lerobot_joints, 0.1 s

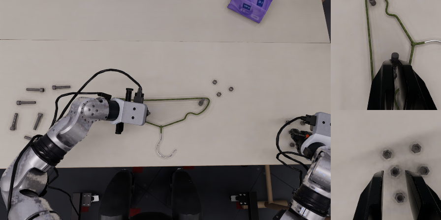R joints -26 -45 -18 15 3 70 39, 325 -364 44, 58 -3 -82, -7 -100 -1, 24. L joints -38 51 -35 -4 -11 19 -57, 307 72 70, 22 -68 -69, -96 -5 -26, 7. Camera 151 24 719, 26 -1 -97, 15 -99 5
{"right_j1.pos": -25.9, "right_j2.pos": -44.6, "right_j3.pos": -18.2, "right_j4.pos": 15.1, "right_j5.pos": 2.8, "right_j6.pos": 69.7, "right_j7.pos": 39.5, "right_grip.pos": 30, "left_j1.pos": -37.6, "left_j2.pos": 50.8, "left_j3.pos": -35.2, "left_j4.pos": -3.8, "left_j5.pos": -11.3, "left_j6.pos": 18.7, "left_j7.pos": -56.6, "left_grip.pos": 8}

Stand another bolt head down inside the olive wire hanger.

{"right_j1.pos": -25.9, "right_j2.pos": -44.6, "right_j3.pos": -18.2, "right_j4.pos": 15.1, "right_j5.pos": 2.8, "right_j6.pos": 69.7, "right_j7.pos": 39.5, "right_grip.pos": 30, "left_j1.pos": -37.8, "left_j2.pos": 42.1, "left_j3.pos": -32.7, "left_j4.pos": 0.4, "left_j5.pos": -14.3, "left_j6.pos": 22.3, "left_j7.pos": -51.0, "left_grip.pos": 0}
